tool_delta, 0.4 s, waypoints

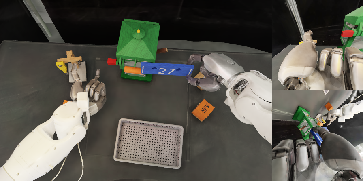R 154 700 278, -60 80 11, -13 4 -99, 8, tips -42 -85 194, -41 -100 193, -25 -77 96, -5 -80 91, 13 -87 82. L -161 785 329, 7 -23 97, 61 78 14, 94, tips -59 45 197, -62 156 196, -25 77 98, -4 79 93, 14 85 83. Camera 950, 0 95 30, 100 0 0

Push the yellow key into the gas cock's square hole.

R500500500500500500492t500500500i500500500 L492495495503488481500
